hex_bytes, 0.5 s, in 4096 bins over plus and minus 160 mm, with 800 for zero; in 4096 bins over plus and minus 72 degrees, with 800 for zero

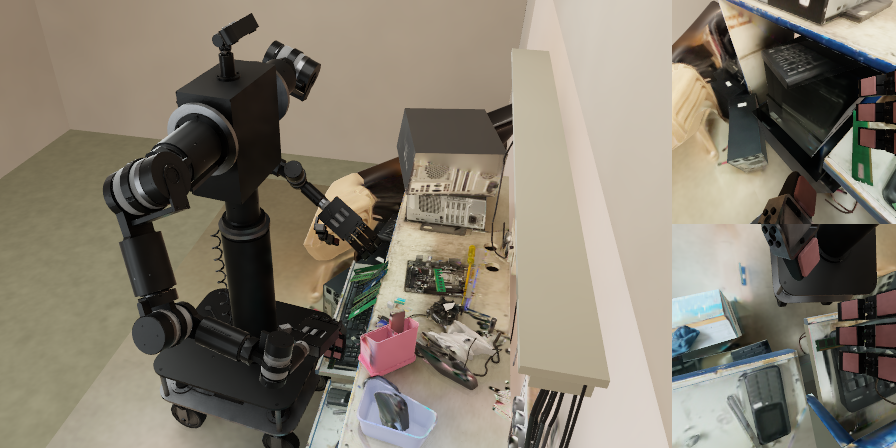R -90 1354 1266, -47 52 72, 86 45 24, 71, tips -30 90 163, -13 163 188, -18 187 164, -16 206 135. L 40 1349 1845, -12 91 -40, -98 -17 -9, 97, tips -28 -95 161, 15 -197 199, 8 -221 173, 7 -239 143. Camera 1323, 0 56 83, 100 0 0

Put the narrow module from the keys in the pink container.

81BA7A7B6499839815AB083E81F7E270E66168E70964269070564A6B380080080080080080035F800800800800800800800800800800800800
